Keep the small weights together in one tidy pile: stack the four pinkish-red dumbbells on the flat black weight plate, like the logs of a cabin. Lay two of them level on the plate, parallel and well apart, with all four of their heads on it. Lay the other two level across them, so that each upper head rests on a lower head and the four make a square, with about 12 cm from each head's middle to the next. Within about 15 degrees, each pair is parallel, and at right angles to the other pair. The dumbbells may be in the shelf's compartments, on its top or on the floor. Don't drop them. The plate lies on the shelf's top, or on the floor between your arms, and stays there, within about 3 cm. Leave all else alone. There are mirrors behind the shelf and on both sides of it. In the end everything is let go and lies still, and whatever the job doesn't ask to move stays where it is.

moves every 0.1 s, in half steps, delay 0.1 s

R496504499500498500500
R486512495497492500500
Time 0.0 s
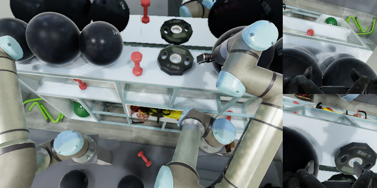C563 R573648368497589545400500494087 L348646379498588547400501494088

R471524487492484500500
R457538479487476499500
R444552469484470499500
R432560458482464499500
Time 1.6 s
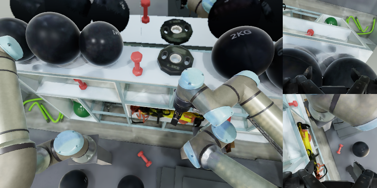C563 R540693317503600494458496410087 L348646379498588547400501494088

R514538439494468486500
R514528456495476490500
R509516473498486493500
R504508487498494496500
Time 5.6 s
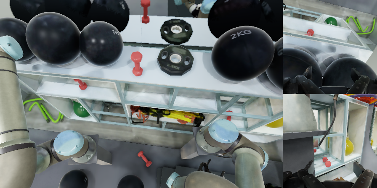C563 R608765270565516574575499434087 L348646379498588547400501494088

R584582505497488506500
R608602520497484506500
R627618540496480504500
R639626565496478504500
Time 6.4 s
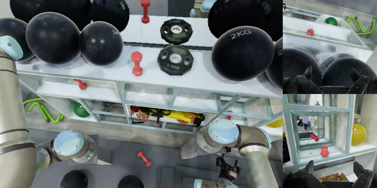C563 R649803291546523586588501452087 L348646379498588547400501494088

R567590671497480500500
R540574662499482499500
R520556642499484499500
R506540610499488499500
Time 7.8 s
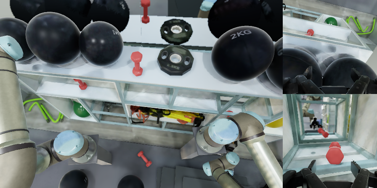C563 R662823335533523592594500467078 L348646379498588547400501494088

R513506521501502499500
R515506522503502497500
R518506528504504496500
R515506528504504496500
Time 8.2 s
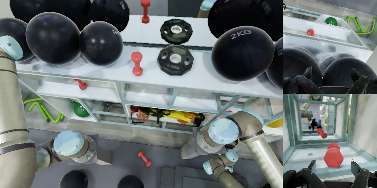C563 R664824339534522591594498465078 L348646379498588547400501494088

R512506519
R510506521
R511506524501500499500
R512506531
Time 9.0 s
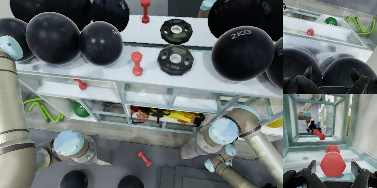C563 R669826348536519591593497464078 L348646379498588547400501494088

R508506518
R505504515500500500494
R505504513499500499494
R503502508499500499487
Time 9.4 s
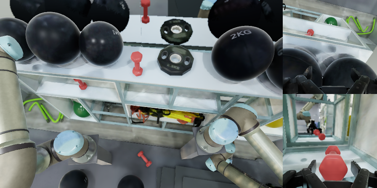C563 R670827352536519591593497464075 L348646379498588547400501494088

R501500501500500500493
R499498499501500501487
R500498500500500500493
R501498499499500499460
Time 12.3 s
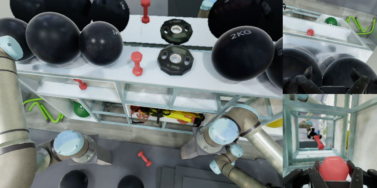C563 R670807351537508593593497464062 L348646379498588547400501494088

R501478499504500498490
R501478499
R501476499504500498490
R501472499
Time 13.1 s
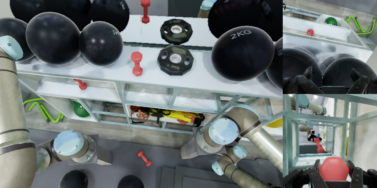C563 R669797350537504593593497464062 L348646379498588547400501494088

R497478489
R500490494
hold
hold
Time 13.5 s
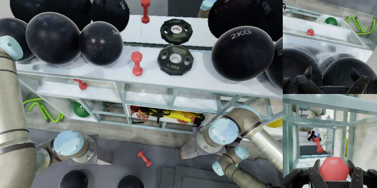C563 R669794349537504593593497464062 L348646379498588547400501494088

hold
hold
hold
hold
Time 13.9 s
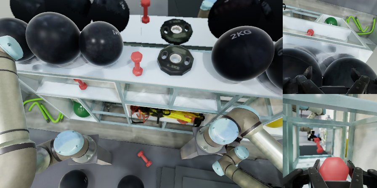C563 R669794349537504593593497464062 L348646379498588547400501494088

hold
hold
hold
hold
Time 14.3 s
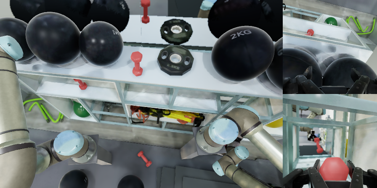C563 R669794349537504593593496464062 L348646379498588547400501494088

hold
R501498490
R507492463497502500490
R516482422494506497490
R519470381491508497490
R508458348489510497490
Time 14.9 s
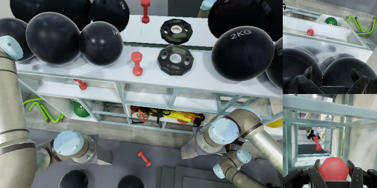C563 R671792340539506592592495462062 L348646379498588547400501494088

R492448322486512500490
R468436307483514503490
R438424304483514506490
R407416313482516508490
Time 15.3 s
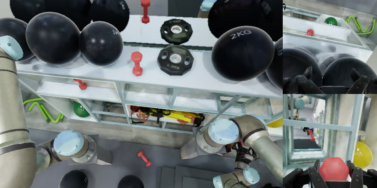C563 R668782307545514588589492455062 L348646379498588547400501494088

R379410331482516510490
R360408360483516515490
R350406391486516517490
R351408422489516517490
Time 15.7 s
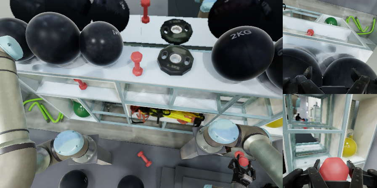C563 R646765277552528581585493448062 L348646379498588547400501494088

R359414452489516517490
R375424475492514517490
R397438493495512514490
R425452501499508510490
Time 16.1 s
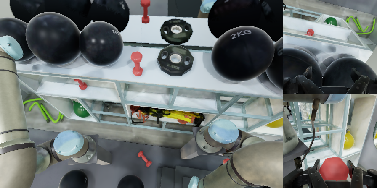C563 R621750268556538573580498440062 L348646379498588547400501494088

R455470504499504507490
R480486503
R496498502
hold
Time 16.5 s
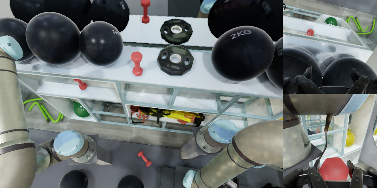C563 R613745268556541572578501438062 L348646379498588547400501494088

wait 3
R491498495500502500490
R465488478493508502490
R428470457485514508490
R390450445475522512490
R357428447469526518490
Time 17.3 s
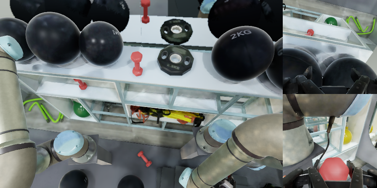C563 R606741264559547566574499433062 L348646379498588547400501494088

R331406464468532522490
R319382491470534529490
R321362526473536535490
R340346561476536540490
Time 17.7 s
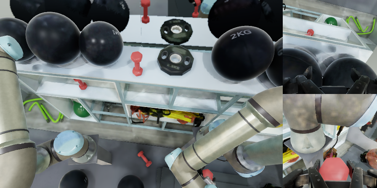C563 R575723259562567542560495420061 L348646379498588547400501494088

R368338590483536542490
R405336606488534541490
R444346612495532540490
R477362603500528535490
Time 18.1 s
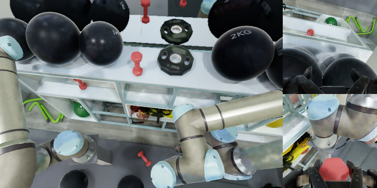C563 R553694275549584522541499409061 L348646379498588547400501494088

R501386586504524528490
R512412561505518521490
R512446536503512514490
R506476517502504507490
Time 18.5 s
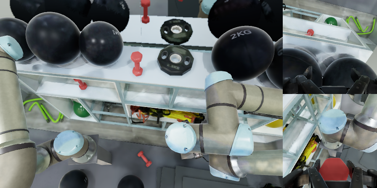C563 R553675289537592517527507404061 L348646379498588547400501494088

R500494506
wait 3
R494496503500502500490
R481490512499506501490
R461482527496512504490
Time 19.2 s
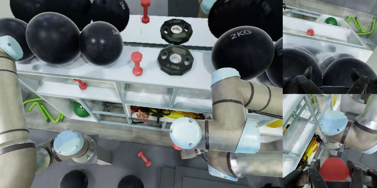C563 R553673291535592516526507404061 L348646379498588547400501494088

R442474544492518509490
R428466564490524513490
R418460587489528514490
R417456611491532516490
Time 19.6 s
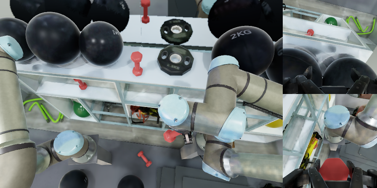C563 R542668299531595508513504401061 L348646379498588547400501494088

R422454635492534517490
R434450658495534520490
R447450676496534521490
R469450688499534521490
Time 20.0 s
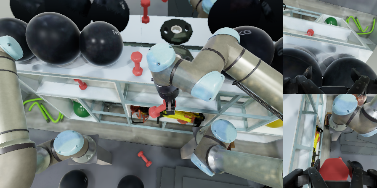C563 R528659325521598498492499400061 L348646379498588547400501494088

R493452691502534521490
R515454688506530520490
R531458677506528517490
R543462659506524514490
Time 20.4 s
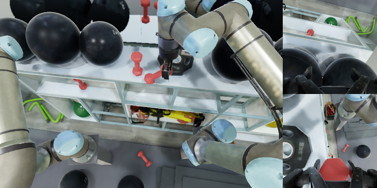C563 R527651359508600496472499404061 L348646379498588547400501494088

R546468632506520511490
R541476596506514508490
R527486559504508504490
R512494525
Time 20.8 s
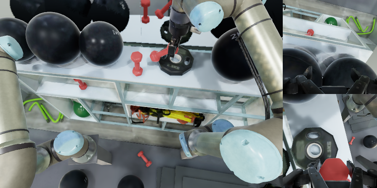C563 R535646382501600499461500408061 L348646379498588547400501494088

R504498507
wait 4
R506502497
R511508494
R514512491
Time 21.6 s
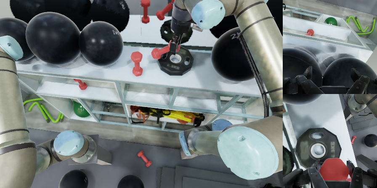C563 R537645383500600500460500408061 L348646379498588547400501494088

R515514492
R515514492
R514518494
R511518494
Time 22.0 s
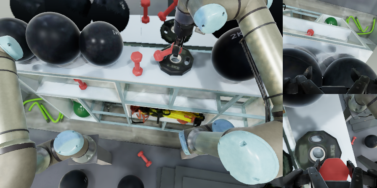C563 R539648382500600500460500408061 L348646379498588547400501494088

R507514496
R508512494
R510514495
R513516495
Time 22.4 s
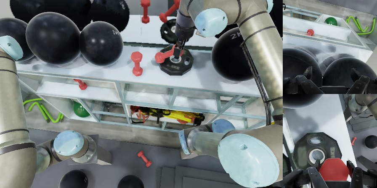C563 R541650381500600500460500408061 L348646379498588547400501494088

R513516495
R514516494500500503490
R515516492
R511510494
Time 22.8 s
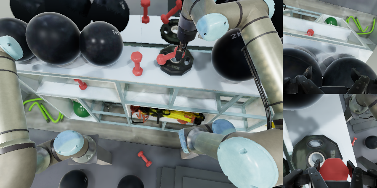C563 R544653380499600500460500408062 L348646379498588547400501494088

R511512494501500501490
R513514493
R515516492500500503490
R513514493
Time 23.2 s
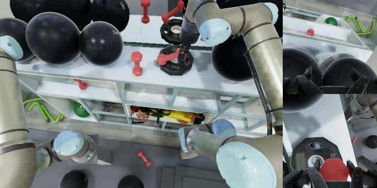C563 R546655379498600501460501408062 L348646379498588547400501494088

R513514493500500503490
R513516493
R514518491502500504490
R513516493
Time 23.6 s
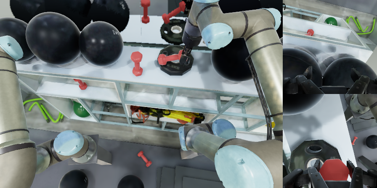C563 R548658378497600502460500408062 L348646379498588547400501494088

R511516494
R510518495500500503490
R511520494
R508516494502500504490
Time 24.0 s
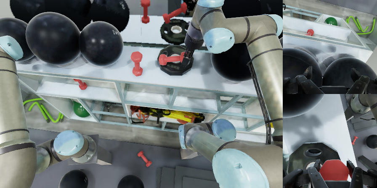C563 R550660377495600503460500408062 L348646379498588547400501494088

R507518496
R506520497502500504490
R506522497
R500500500500500500490
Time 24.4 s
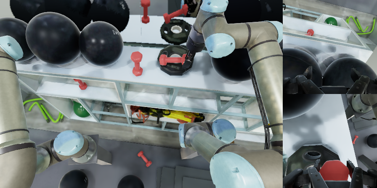C563 R552663377493600504460501408061 L348646379498588547400501494088

R500500500500500500490
hold
R501506499
hold
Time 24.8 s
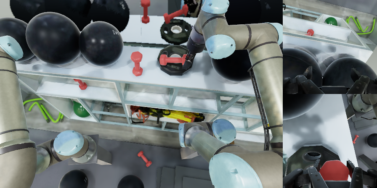C563 R552663377493600504460501408061 L348646379498588547400501494088

hold
R503510497
R505516494499500504490
R505516494
R505514494
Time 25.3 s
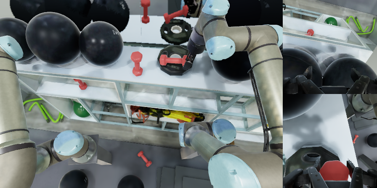C563 R552665376492600504460500408061 L348646379498588547400501494088

R507516496500500503490
R507518496
R506518497502500504490
R506518497
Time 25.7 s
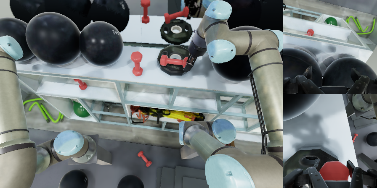C563 R554668376489599504460499408061 L348646379498588547400501494088

R506518497502500504490
R504512498
R500512500
R497512500
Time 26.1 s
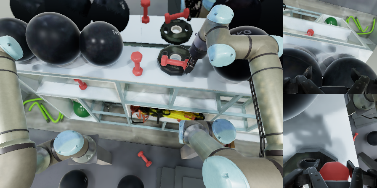C563 R554670375487599505460499408061 L348646379498588547400501494088

R497512500
R496508502
R492506503
R490506505
